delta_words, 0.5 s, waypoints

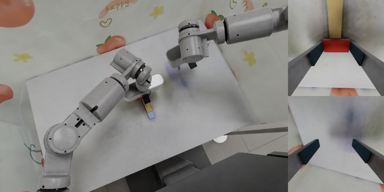R 196 749 339, 22 97 10, -89 24 -39, 79. L -9 811 206, -3 100 6, -92 0 -40, 58. Camera 833, 0 97 24, 100 0 0

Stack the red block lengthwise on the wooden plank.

R close 1 L up 16 away 5 tipnear 1 cw 45 tipleft 2 close 12
